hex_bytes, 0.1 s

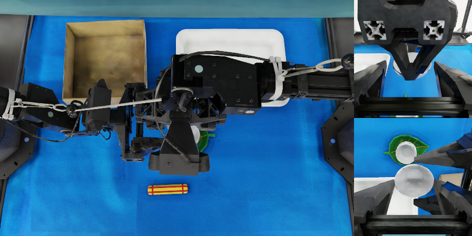R 9 584 166, 1 100 -1, -100 1 3, 55. L -3 595 167, 100 2 -1, -1 0 -100, 67. Camera 798, 0 96 28, 100 0 0

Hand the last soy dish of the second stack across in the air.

7FE8047FE800800800CB97FF80081F800800800097
